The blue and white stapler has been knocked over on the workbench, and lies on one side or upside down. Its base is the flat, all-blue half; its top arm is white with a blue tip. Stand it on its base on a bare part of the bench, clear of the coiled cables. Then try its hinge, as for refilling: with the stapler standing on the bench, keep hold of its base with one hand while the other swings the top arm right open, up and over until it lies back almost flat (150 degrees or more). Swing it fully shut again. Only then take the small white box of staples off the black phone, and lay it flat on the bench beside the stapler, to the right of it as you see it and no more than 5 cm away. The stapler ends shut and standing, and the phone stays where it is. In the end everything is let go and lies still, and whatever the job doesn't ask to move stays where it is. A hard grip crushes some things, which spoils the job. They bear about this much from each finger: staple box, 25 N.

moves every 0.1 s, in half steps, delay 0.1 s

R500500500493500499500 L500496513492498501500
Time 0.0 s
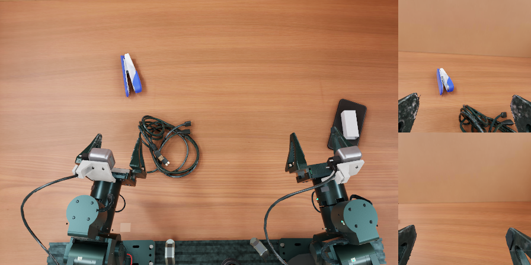C571 R556668305488493599598515513087 L455677311515508599599490486087

R500500500485498495500 L498492524482494503500
R500494500477496493500 L494480550471490504500
R501480498477496493500 L493448567472488505500
R498478499485496495500 L492444559483490504500
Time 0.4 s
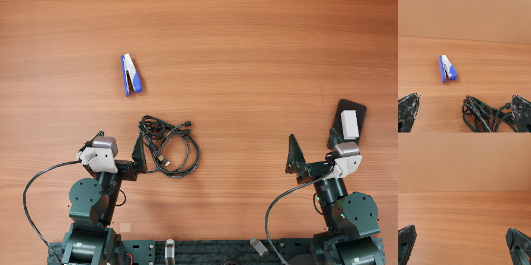C571 R557671305487509599598513512087 L454681317511529595599491491087

R497480500483494496500 L494450563483490504500
R498484499477494493500 L493452573479488506500
R499482502484494494500 L494454563483490504500
R496478502484494494500 L494460566483490504500
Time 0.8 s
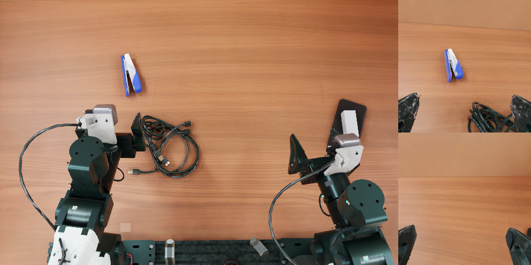C571 R557670305486522596599512512087 L453679327505546589600493497087

R497484500477494493500 L493466573478488505500
R499482502482494493500 L495460567486490504500
R499478502484494494500 L494474569483488504494
R497482500480494493500 L492482574478488505494
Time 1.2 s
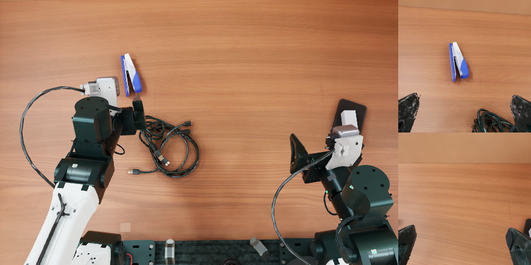C571 R557670305485537592599510512087 L452680335500561579600496503084

R497480503484494494500 L496478570486490504500
R499480504484494494500 L494486571485490505495
R500482503480494493500 L492496574479488506495
R499482504484494494500 L493496573483488504500
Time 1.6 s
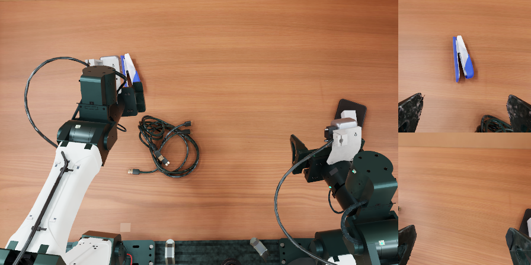C571 R557669304485551585599509513087 L451683345495574567600500507077

R499480504485494493500 L491506572483488504500
R500482503482494493500 L490510573481488507500
R500482506484496494500 L492510574482488506500
R500482506484496494500 L492518574482488506493
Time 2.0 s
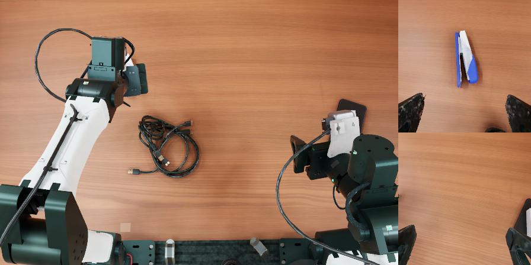C571 R557669305485562577599507514087 L451689354490584553599505511077

R502484504481496494500 L492522577482488506493
R500482506482496493500 L492524577482488506500
R502484507484496494500 L491528569485488505500
R500484506484496494500 L491524560490490505500
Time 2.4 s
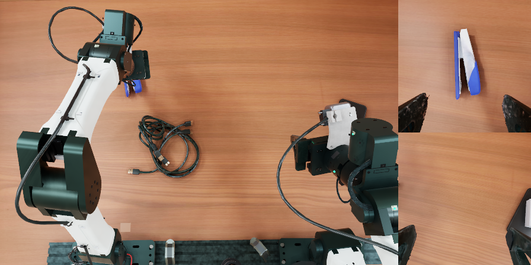C571 R557669304486573567599505515087 L450697363486591538599510514070

R500484506487496494500 L489518553495492506500
R502484507491496495500 L488514545496492505500
R502484507495496496500 L487504534499494504500
R500484506495496496500 L485502530503494503500
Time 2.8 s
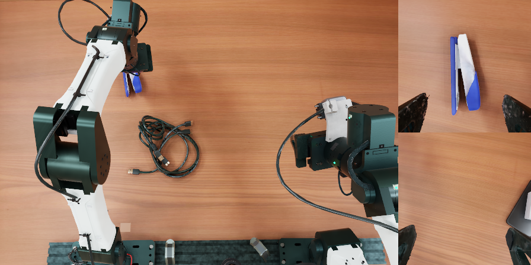C571 R557669305487580559599505516087 L450702368483593532598512515070

R500484506495498496500 L485502527506494502500
R502488504493498496500 L485506527506496502500
R502488504493498496500 L487508528506496502500
R502486507493498496500 L487508528506496502500
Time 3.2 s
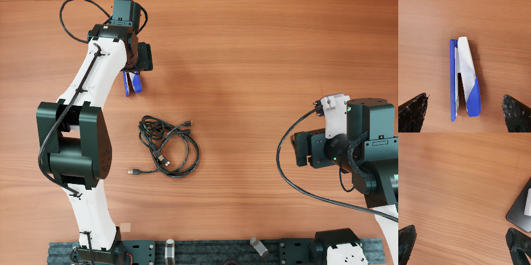C571 R557668305487584553599504517087 L450704369483593532598512516070

R502486507 L486502525506496502500
R502486507 L488500524506496502500
R502488504500498497500 L486500525506498502500
R502488504 L489498525506498502500
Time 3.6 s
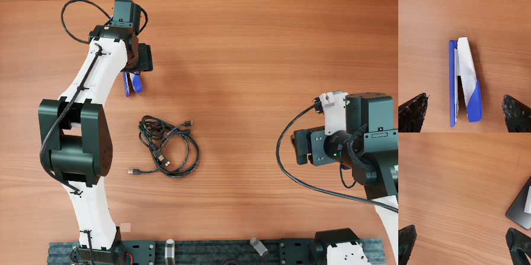C571 R557668305488585551598504517087 L449706369483593531598512516070

R500488506 L489496522506498502500
R502492504 L490492523509498502500
R502496501 L490490523509498502500
L490492518506498502500
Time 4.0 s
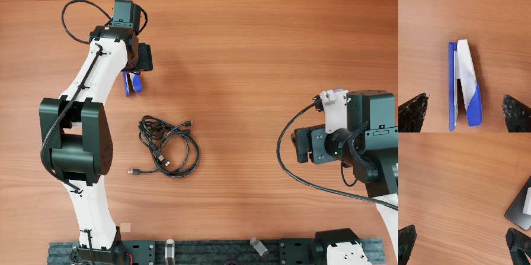C571 R557667305488585551598504518087 L449706370483593532598512517070

L490492515
L490492515
L492494512
L496498507
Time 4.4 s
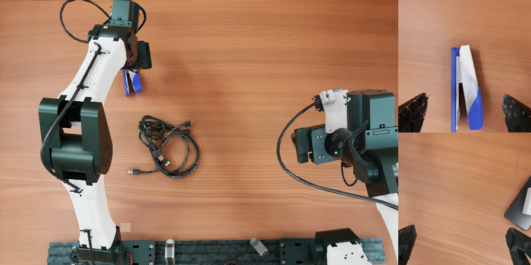C571 R557667305488585551598504518087 L448705372482592534598513518070

hold
hold
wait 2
L497508503
L495514506502500501500
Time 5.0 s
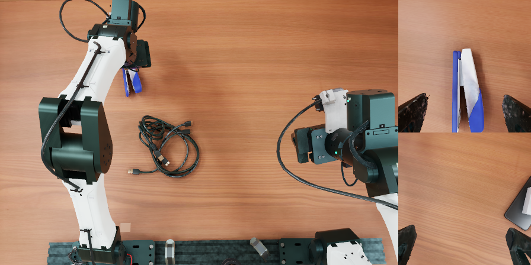C571 R557667305488585551598503518087 L448705373482592534598513518070

L491532511
L488548511
L489544501
L490542499
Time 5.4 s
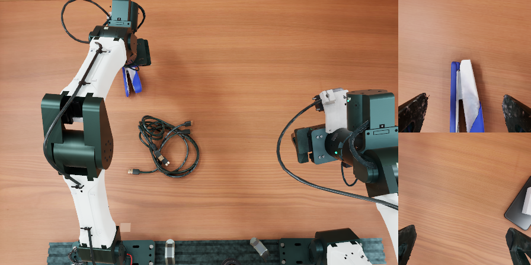C571 R557667305488585551598503518087 L446710376481591536597513519070

L492536501
L494538500
L495534496
L495528496
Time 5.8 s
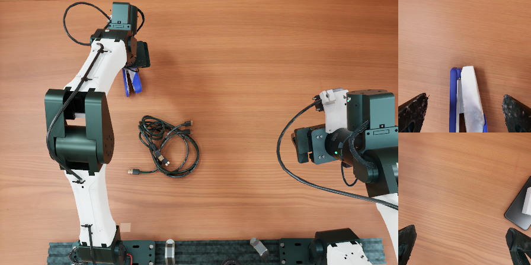C571 R557667305488585551598503518087 L445715378481591536597513519070

L497524497
L496526499
L496526499
L498518499
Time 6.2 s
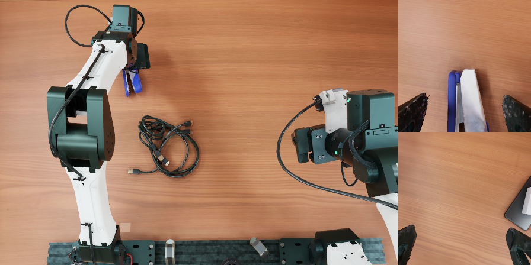C571 R557667305488585551598503518087 L445718378481592535597514518070

L498514499
L500512500
L500510500
L500508497
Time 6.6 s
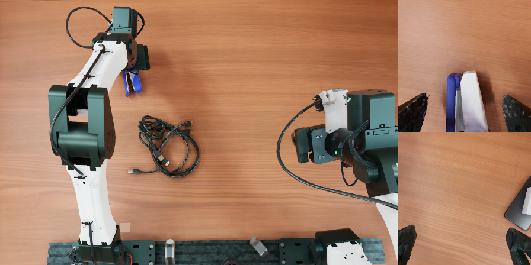C571 R557667305488585551598503518087 L444719379480592535597514518070

L500504497
L501504498
L501504498
L501504498
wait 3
L504502498
hold
hold
L501500498501498498460
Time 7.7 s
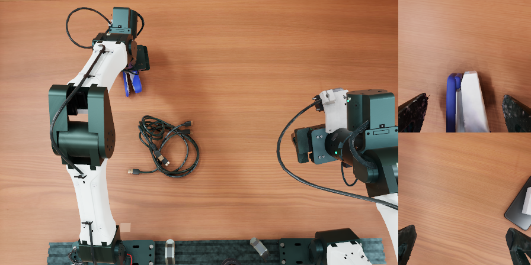C571 R557667305488585551598503518087 L444720378481592535597513518070

L501500498500498500460
L500500497500498500460
L500502497500498500467
L501502496500498500471
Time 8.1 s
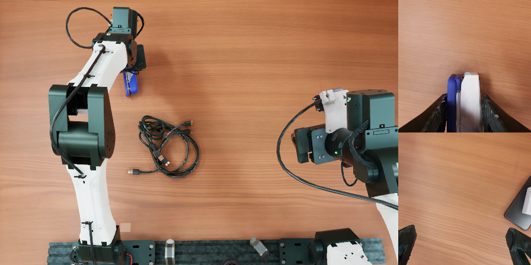C571 R557667305488585551598503518087 L444720379481592535597513518029

L501502496498498499471
L501502496498498499471
R495500503502500507500 L501492496
R488498508503498515500 L501482496
R477498515504498527500 L504456495501498496490
R462498520506496536500 L508430497502496491490
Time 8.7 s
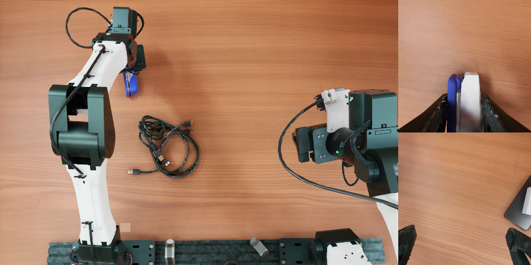C571 R557666307485584553598507517087 L444720378481592533597513519029

R455502519503494539493 L532414493507492482490
R454510511500494540493 L554398496516488475490
R458512506497494537500 L562388501523488473490
R461512506497496537492 L577390492523488470490
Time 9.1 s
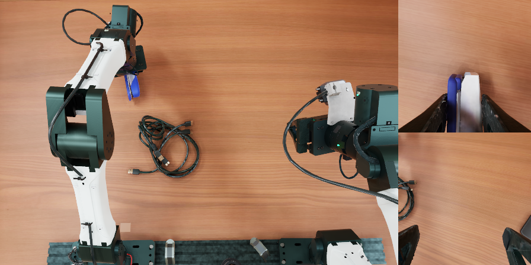C571 R552664311471578556596521520081 L448714375487594530597505525029

R461510509499496536492 L589408479519488469490
R461510506497496534500 L594428467514486468490
R469512500495496527500 L569446475511490475490
R470512501495496527492 L568442476512488474490
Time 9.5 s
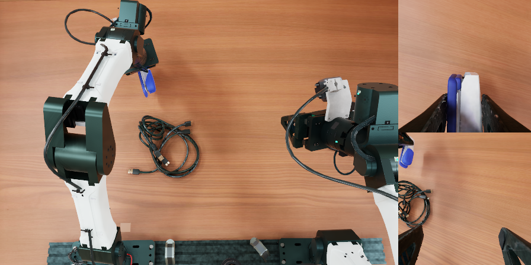C571 R549664313460572557592533522073 L461706371498594535595491531029

R469510505497496529492 L570434476513488472490
R468510507497496531500 L583426468516486469490
R473512501494496526500 L569432478515492476490
R473512501495496527500 L569434475514490475490
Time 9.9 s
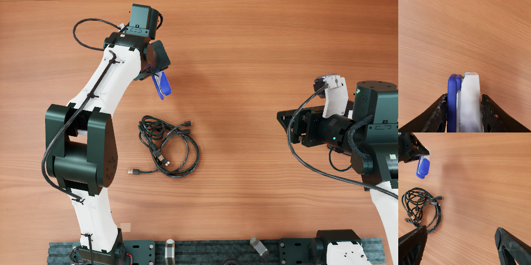C571 R546664315452566558587543523066 L471702367506592538591479536029

R471510504497496529500 L570438473513488472490
R468512504496496533500 L582434465513486469490
R473514498492496528500 L567438473511490475490
R473514498492496528500 L567434473512490474490
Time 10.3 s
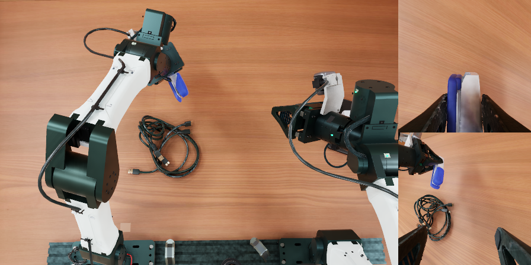C571 R543663317444558559582552525066 L481698363513590541586469541029

R470512501494496529500 L569436472512488471490
R469512502494496532500 L578434464512486468490
R473516495492494525500 L563440472511490475490
R470520495490494518500 L563438470511490472490
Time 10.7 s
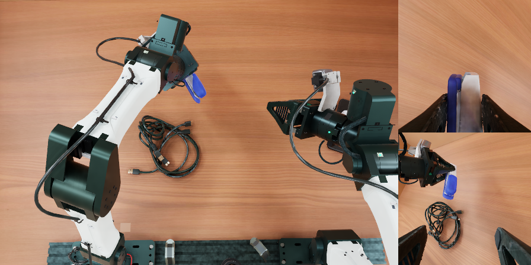C571 R540663320438550560575560527066 L492693360521587545579458545029

R467522501491494513500 L566438469512488471490
R465526504492496512500 L574436463512488471490
R470526498491496511500 L561440468511490475490
R475526495491496508500 L549444473511490475490
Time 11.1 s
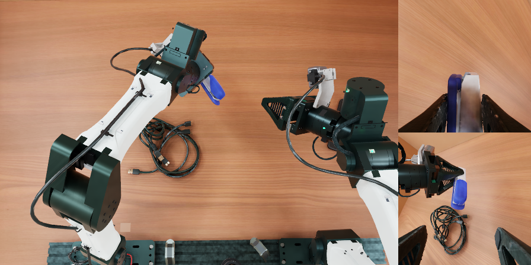C571 R537664322436547560572564527066 L502689356529582549571447547029

R480524496492498506500 L539448478510488477490
R480526496492496503500 L538450477508490478490
R483526496493498502500 L534450479510490479490
R485524495 L527450484510492482490
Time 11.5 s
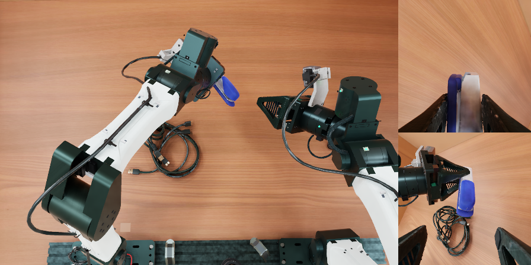C571 R535665323434547559571565526066 L509687353534578552563440550029

R487520494 L520452486510492485490
R490522494 L515454489509494489490
R490522494 L513456488510496488490
R490522494 L515456489512496486490
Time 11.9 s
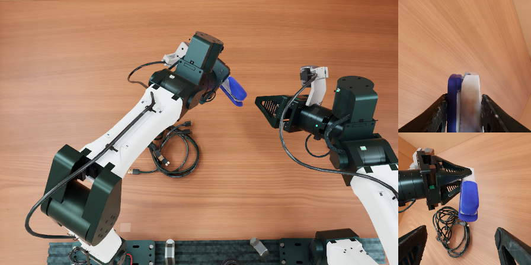C571 R535665324435547559571565526066 L511685353536576554558437552029

R490520494494498500500 L517454486512494486490
R491520492494498500500 L517454486512496486490
R491518492 L512456489509496489490
R489518491 L505458491509498492490
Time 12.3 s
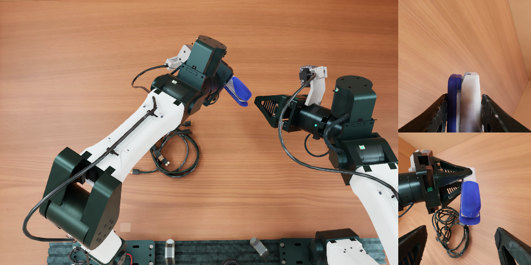C571 R534666324435548559571565526066 L513684352538574556553433552029

R492514494 L504460493510498495490
R495510496 L504460493510500495490
R498504499 L504460493511500496490
L504460493511502496490
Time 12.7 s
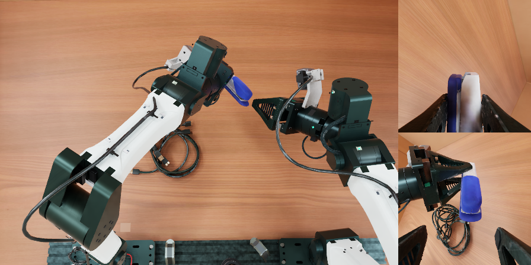C571 R533668323434548558571566525066 L513684351538574556552433553029

L504464495508502497490
L501478498
L500494500
hold
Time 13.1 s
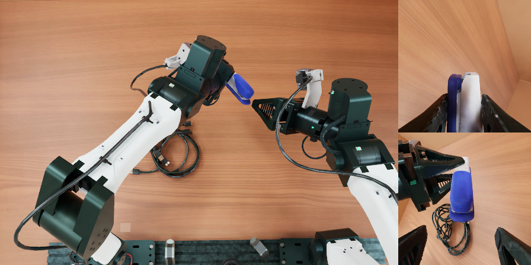C571 R533668323434548558571566525066 L514679351539571559551430550029

hold
R490504505500498503500
R484508510498498506500
R474516515495498506500
R472520518493500505500
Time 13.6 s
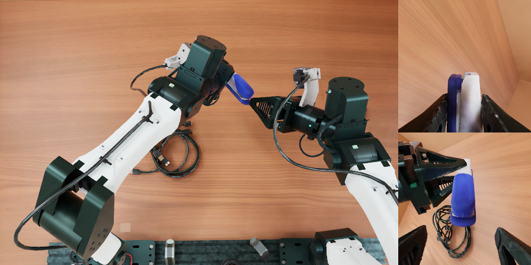C571 R531669325433547557569567527066 L514679351539571559551430550029

R473518516495502503500
R485514511
R488512511
R490510512
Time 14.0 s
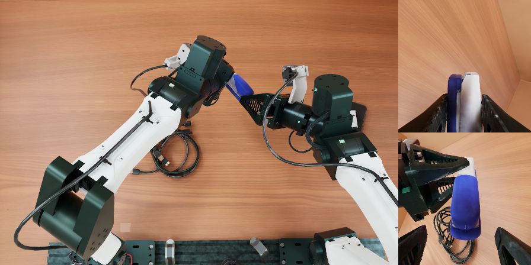C571 R527671327432546556568569526066 L514679351539571558551430550029

R488512511
R491510511
R492508509
R494506510
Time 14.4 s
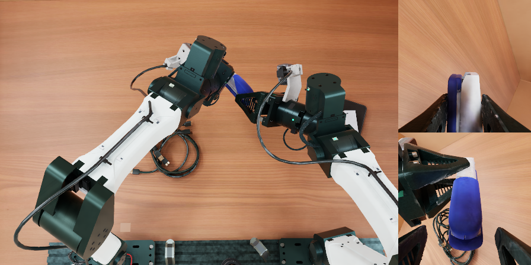C571 R525673328431547556568569526066 L514679351539571558552430550029

R494506510
R496502507
R498498506
R499496504
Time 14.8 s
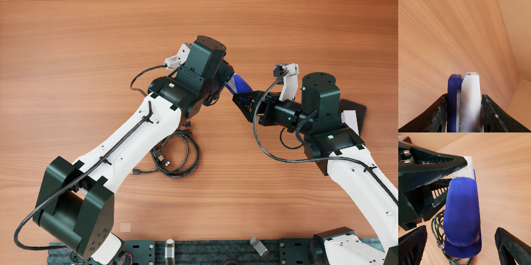C571 R524674329432547556568569525066 L514679351539571558552430550029

R499496504
R500496503
R500496503
R500496503
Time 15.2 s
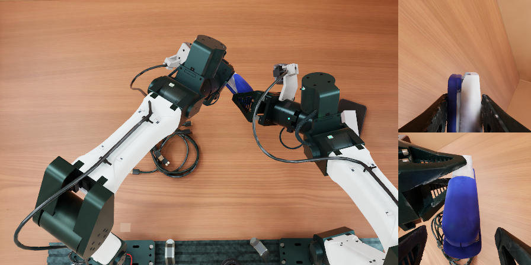C571 R524674329432547556568569524066 L514679351539571559551430550029

R500496503
R500496503
R500496503
R500496503
R500494503
R500494503
R500492503
R500492503
R499490504
R500490503
R500496503
hold
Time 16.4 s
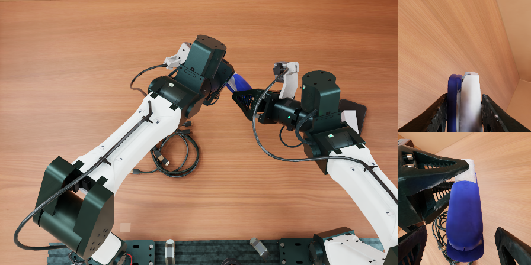C571 R523673330432546557568569526066 L514679351539571559551430550029

hold
hold
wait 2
R501502498
R501504498
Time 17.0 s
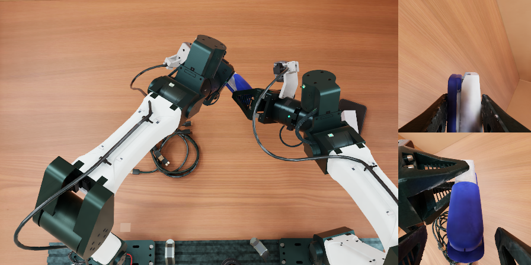C571 R523673330432547556568569525066 L514679351539571559551430550029

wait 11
R500504497
R500504497
hold
R500502497500502500460
R500502497500502500460
R500500497502500501460
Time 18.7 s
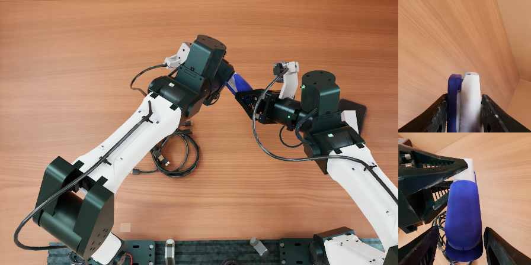C571 R524674330433548557569568524034 L514679351539571559551430550029

R497496497500498503467
R497496497502500501467
R497496497502500501467
R497496497 L500502500500498500514
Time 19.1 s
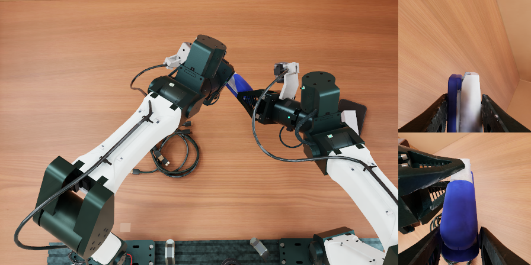C571 R524674330433547557569569524034 L514679351539571559552430550029

R498496499
R498496499 L501502498500498500496
R499488502 L500504497500500500487
R497490500 L500504497500500500494
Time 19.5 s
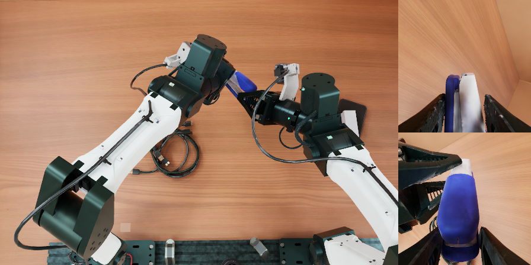C571 R524674330434547558569569523034 L514679351539571559551430550033

R496492499 L500504497
R496492499 L500504497
R496492499 L500504497
R496494499 L500504497500500500514
R496494499 L500506497
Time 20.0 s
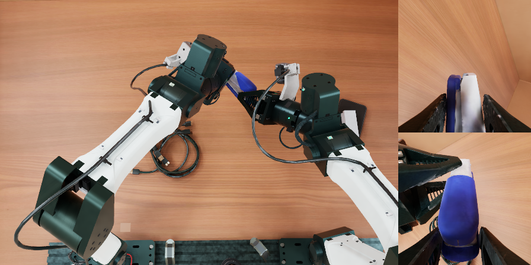C571 R524674330434547558569569523034 L514678352540570560551429549038

R496494499 L497508495499500502495
R497494500 L492512494496500502488
R497492500 L495508496496500502493
R496492499 L497502497
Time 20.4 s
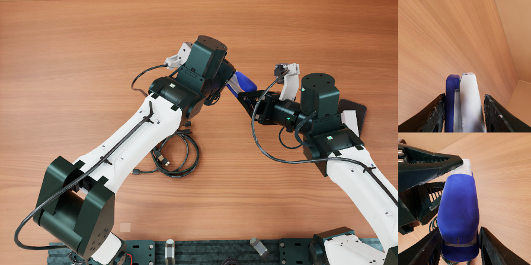C571 R524674330434548558569569523034 L514679351539570560551429549034

R497492500
R497492500
R497492500 L497500500500500500540
R497492500 L497498500500500500540
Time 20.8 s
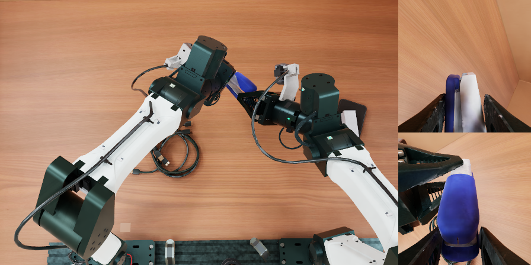C571 R524674329433547557568569523034 L514679351539571559551430550054

R502494504 L497498500502500501520
R505498507
R506500508
R506500505
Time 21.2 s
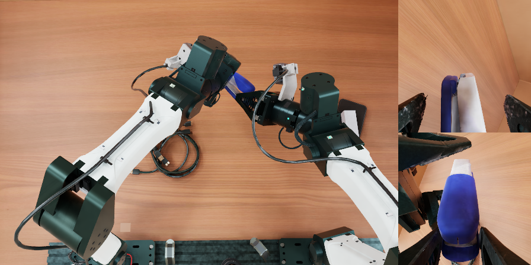C571 R523673329432547556567570524034 L514679351539571559551430550074

R506500505
R506500505 L495492493
R506500505 L492486488
R505500504 L481470473
R503500503 L474458459497500500500
R507508501505496497490 L481464455484500500500
